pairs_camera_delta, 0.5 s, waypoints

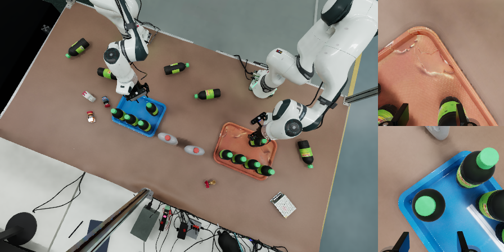R -286 -168 1005, 9 37 93, -85 51 -12, 61. L 389 43 988, -5 10 99, 83 -55 9, 60. Camera 1193, 1 -17 -99

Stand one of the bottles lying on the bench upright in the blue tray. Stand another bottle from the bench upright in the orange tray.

R: position x=-90 y=-87 z=+67 rotation rx=+19.9 ry=-12.7 rz=-20.6 grip=-1 | L: position x=-159 y=-120 z=+64 rotation rx=-11.1 ry=+7.2 rz=-33.3 grip=-1
